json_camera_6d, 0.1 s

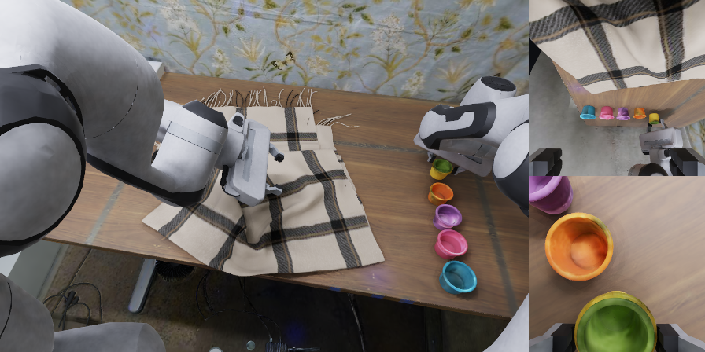R 504 -32 952, 1 59 81, -78 -50 38, 55. L 30 -8 747, 85 37 38, 8 -79 60, 78. Camera 807, 0 -60 -80
{"right": {"position": [0.504, -0.032, 0.952], "rotation": [-0.632, 0.629, -0.453, -0.775, -0.503, 0.382], "gripper": 0.055}, "left": {"position": [0.030, -0.008, 0.747], "rotation": [-0.528, 0.481, 0.699, 0.078, -0.793, 0.604], "gripper": 0.078}}

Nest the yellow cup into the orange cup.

{"right": {"position": [0.502, -0.050, 0.920], "rotation": [-0.628, 0.621, -0.469, -0.778, -0.501, 0.378], "gripper": 0.051}, "left": {"position": [0.030, -0.008, 0.747], "rotation": [-0.529, 0.481, 0.699, 0.078, -0.793, 0.605], "gripper": 0.078}}
